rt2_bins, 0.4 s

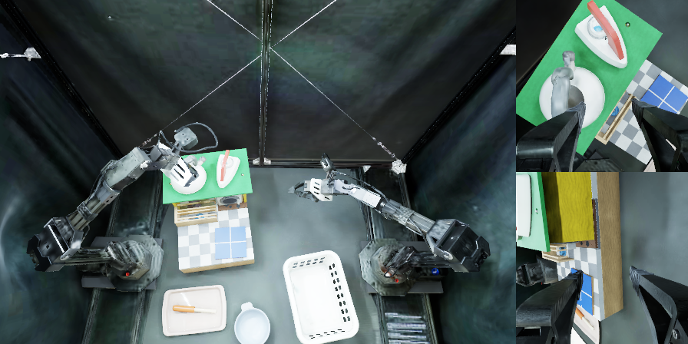R 219 -117 205, 24 77 -59, 8 -62 -78, 47. L 217 222 367, 32 -39 -87, -71 -70 5, 47. Camera -218 11 1244, 44 0 -90, 2 -100 0

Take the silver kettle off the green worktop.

0 124 127 144 146 135 132 85 145 149 141 140 133 133 58
